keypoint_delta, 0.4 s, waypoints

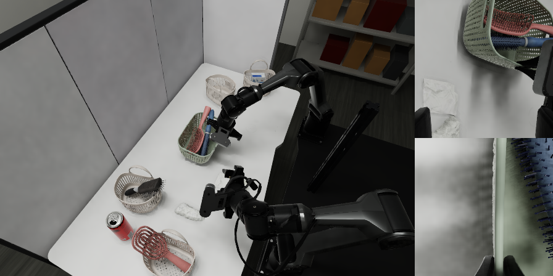R 50 806 619, -23 97 8, -89 -24 39, 4. L 49 655 343, -28 62 74, 21 -71 67, 60. Camera 897, 0 79 61, 100 0 0

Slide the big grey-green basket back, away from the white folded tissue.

R499502502499500506507502503 L500500500501497503499504497
